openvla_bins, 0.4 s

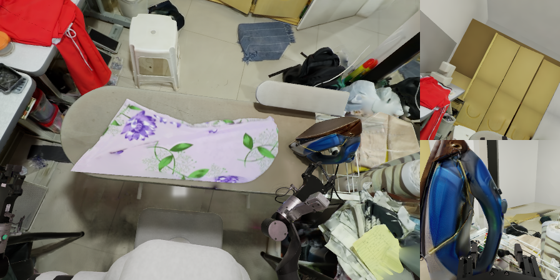R 377 106 815, 72 -66 22, 69 72 -10, 56. L -536 82 674, 12 -98 18, 91 4 -42, 26. Camera 863, 12 -32 -94

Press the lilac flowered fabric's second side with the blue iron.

128 127 128 128 127 129 202 128 128 128 128 128 128 95
